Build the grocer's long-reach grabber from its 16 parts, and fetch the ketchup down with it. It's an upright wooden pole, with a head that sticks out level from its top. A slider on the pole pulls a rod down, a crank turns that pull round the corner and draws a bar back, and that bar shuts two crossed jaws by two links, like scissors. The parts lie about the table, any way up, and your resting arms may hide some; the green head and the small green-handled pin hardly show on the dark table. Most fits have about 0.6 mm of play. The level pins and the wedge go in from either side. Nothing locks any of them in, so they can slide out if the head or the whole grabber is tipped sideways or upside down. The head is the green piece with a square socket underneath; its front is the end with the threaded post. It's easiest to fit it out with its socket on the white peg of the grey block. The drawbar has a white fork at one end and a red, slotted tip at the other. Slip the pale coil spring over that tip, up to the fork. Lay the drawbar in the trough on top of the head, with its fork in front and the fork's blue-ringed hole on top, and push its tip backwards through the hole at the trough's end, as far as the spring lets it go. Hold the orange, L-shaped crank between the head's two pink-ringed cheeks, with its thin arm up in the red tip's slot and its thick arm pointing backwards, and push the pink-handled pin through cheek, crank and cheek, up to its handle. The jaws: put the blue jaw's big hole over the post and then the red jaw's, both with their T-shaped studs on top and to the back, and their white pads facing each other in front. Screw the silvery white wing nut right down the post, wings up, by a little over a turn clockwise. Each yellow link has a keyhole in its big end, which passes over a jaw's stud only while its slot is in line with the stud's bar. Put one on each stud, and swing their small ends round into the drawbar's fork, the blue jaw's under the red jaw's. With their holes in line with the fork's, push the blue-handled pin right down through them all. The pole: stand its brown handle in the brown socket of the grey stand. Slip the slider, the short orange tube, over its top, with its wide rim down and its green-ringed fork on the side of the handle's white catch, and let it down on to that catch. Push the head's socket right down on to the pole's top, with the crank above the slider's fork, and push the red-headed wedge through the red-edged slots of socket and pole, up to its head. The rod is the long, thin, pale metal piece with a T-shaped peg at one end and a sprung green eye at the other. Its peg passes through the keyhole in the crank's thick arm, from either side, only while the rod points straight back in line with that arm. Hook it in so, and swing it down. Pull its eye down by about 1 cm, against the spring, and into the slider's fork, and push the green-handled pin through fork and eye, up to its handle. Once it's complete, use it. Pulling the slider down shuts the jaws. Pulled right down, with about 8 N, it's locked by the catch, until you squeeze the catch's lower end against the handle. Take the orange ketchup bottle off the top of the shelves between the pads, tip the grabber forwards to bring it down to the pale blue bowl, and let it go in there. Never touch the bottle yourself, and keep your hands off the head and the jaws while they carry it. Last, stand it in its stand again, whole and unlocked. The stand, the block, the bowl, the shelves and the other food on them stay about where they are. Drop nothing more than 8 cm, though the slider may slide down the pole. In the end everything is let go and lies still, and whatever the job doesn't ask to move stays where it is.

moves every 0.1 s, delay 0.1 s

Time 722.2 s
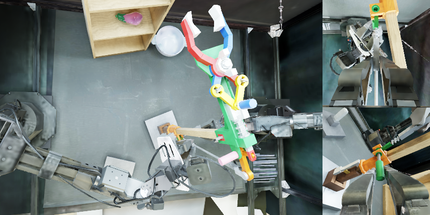C574 R569664240402514486481414547012 L564645235578549539463486592008

R494500498
R496499499
R498499499
hold
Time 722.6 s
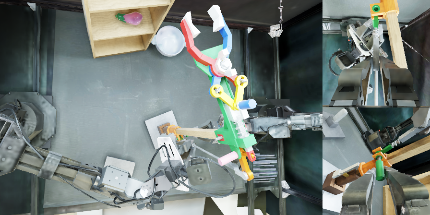C574 R567664240402514486481414548012 L564645235578549539463486592008

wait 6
R498499499
R497499499
R494499498
R493499497
R493499497500499501490
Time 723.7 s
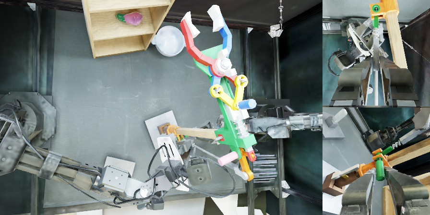C574 R566664239402514486481414547012 L564645235578549539463486592008

R495500497
R497499498
R499499499
hold
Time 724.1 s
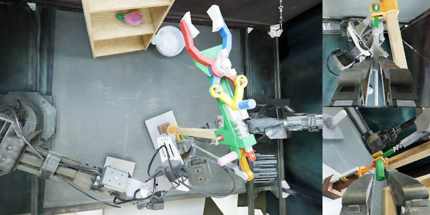C574 R564664239402513486481414547012 L564645235578549539463486592008

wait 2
R499499499499499500514
R499499499499499500510
R500500500500500500506
R501502501
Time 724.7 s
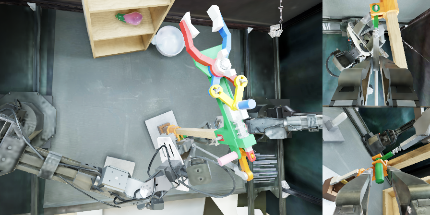C574 R564664238402513484481414547022 L564645235578549539463486592008

R501502502
hold
R501502502
R501502502
R501502502
R501502502
R501502502
hold
R501502501
R501502501
R501502502
R501502501
R501502501
R501502501
R501502501
R504501502 L500498501
R508500502 L500496500
R519500503 L500495500
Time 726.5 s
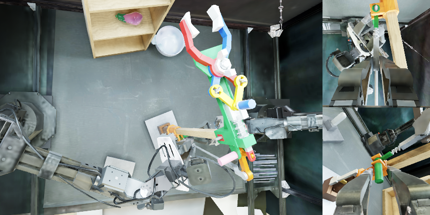C574 R564663238402512485482414547021 L564645235578549539463486592008

R527500505 L500493500
R529501505 L500493500
R527502505 L500494500
R518504505 L500494500
